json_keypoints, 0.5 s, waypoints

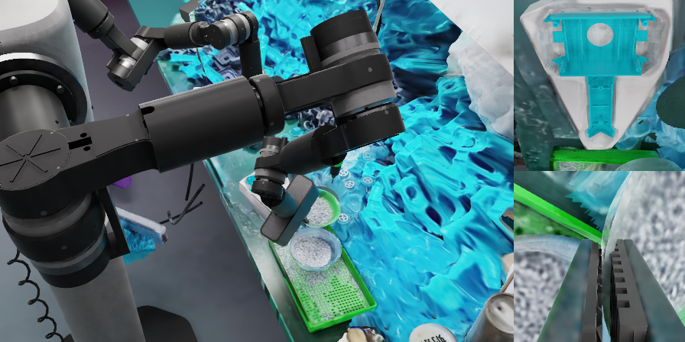R 472 -198 75, 47 29 -84, 77 34 54, 3. L 474 28 143, 0 -22 -97, 100 -3 1, 59. Camera 28 -897 1026, 31 65 -69, 90 -43 0
{"right": {"points": [416.6, -232.4, 175.9, 463.5, -201.7, 69.1, 481.4, -193.7, 81.8]}, "left": {"points": [473.5, 55.4, 260.4, 513.4, 27.1, 143.8, 434.0, 29.8, 143.1]}}

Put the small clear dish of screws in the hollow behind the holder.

{"right": {"points": [443.8, -211.7, 186.5, 484.8, -173.9, 79.8, 497.5, -162.8, 90.5]}, "left": {"points": [473.4, 55.6, 260.4, 513.7, 27.2, 143.9, 433.5, 29.8, 143.1]}}
